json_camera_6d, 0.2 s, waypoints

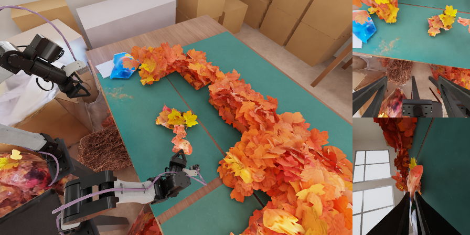R 23 162 756, 25 -65 72, -8 73 68, 9. L -397 -129 700, 39 24 89, 60 66 -44, 90. Camera 838, 0 -54 -84
{"right": {"position": [0.023, 0.162, 0.756], "rotation": [0.965, 0.228, -0.129, -0.081, 0.729, 0.680], "gripper": 0.009}, "left": {"position": [-0.397, -0.129, 0.700], "rotation": [0.695, -0.710, -0.114, 0.605, 0.663, -0.442], "gripper": 0.090}}

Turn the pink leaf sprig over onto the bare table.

{"right": {"position": [0.031, 0.188, 0.707], "rotation": [0.908, 0.277, -0.314, 0.014, 0.730, 0.684], "gripper": 0.004}, "left": {"position": [-0.397, -0.129, 0.700], "rotation": [0.695, -0.710, -0.114, 0.605, 0.663, -0.442], "gripper": 0.090}}
